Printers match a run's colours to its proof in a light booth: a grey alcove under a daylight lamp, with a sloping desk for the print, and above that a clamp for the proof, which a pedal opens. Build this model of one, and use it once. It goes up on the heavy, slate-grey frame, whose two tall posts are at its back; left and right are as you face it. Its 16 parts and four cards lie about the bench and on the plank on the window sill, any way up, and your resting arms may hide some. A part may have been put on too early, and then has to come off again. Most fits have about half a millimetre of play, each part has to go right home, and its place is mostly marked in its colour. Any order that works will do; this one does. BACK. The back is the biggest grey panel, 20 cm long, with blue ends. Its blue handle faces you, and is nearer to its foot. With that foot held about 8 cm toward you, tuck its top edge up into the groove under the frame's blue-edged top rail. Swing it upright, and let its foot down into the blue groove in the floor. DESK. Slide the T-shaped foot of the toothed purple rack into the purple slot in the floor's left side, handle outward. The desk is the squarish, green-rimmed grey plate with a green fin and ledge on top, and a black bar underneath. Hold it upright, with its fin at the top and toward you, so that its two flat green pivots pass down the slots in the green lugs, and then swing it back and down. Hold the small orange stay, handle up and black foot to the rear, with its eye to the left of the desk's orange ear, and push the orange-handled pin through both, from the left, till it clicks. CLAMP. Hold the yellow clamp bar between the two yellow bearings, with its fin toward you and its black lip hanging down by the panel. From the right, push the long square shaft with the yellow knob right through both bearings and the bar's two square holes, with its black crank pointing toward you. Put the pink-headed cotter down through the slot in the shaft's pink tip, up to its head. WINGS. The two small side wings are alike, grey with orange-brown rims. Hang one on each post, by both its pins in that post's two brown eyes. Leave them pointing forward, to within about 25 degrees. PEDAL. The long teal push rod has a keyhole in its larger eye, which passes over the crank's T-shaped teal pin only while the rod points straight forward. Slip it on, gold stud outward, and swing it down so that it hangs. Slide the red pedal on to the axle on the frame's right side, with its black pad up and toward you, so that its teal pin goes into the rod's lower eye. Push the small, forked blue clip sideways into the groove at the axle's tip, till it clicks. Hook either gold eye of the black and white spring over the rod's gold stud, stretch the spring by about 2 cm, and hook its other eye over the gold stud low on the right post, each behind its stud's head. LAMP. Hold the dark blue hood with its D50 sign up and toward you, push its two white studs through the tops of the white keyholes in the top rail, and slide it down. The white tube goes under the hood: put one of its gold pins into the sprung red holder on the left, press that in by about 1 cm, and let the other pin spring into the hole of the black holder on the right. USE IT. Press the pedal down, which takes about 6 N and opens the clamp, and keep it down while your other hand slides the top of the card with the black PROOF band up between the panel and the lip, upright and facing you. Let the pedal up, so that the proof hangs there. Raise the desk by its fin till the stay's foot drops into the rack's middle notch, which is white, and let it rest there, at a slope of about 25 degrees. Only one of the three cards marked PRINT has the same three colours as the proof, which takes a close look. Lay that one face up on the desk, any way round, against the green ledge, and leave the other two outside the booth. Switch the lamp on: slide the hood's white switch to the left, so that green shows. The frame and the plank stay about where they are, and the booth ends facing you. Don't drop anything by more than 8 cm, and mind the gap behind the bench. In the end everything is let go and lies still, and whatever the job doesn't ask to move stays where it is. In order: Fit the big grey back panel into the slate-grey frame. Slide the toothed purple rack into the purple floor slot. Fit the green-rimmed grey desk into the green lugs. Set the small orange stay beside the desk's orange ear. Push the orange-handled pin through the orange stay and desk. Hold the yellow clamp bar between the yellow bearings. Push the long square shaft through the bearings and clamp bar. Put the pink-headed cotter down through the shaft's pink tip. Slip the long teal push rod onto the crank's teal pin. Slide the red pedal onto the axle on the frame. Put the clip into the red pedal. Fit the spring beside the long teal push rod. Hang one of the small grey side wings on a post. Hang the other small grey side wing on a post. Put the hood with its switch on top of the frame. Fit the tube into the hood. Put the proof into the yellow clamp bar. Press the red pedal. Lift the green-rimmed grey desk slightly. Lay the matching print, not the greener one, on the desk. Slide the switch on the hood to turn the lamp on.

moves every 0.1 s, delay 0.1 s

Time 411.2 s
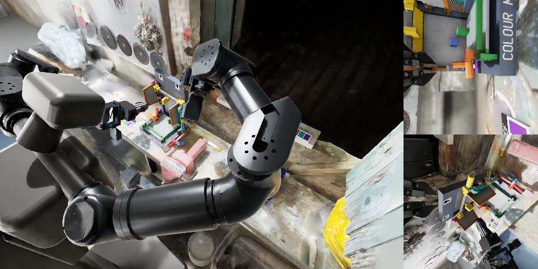C551 R487623410466568565409459496006e525581298 L437673437561537570425500566005e330620424

hold
L501500500499501500496
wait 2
L500500500
L500501500
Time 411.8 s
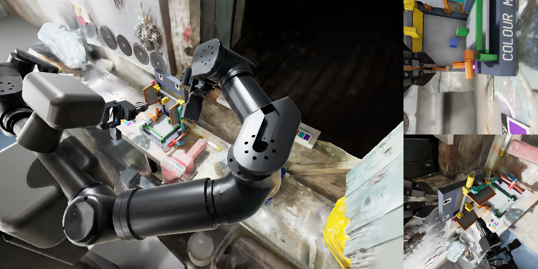C551 R487623410466568565409459496006e525581298 L437673437562537569425500566005e330620424

L500502500
L500503500
L500504500
L500505499
L500505499
L500505499
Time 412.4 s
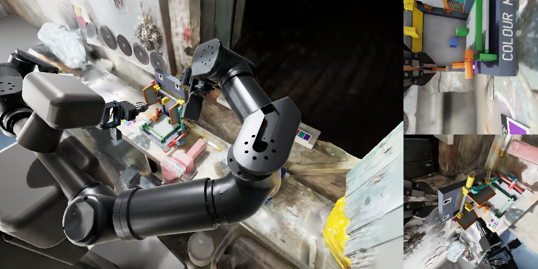C551 R487623410466568565409459496006e525581298 L437673437562536570425501566005e330620424

L499506500
L499507500
L499509499
L500500500500500500496
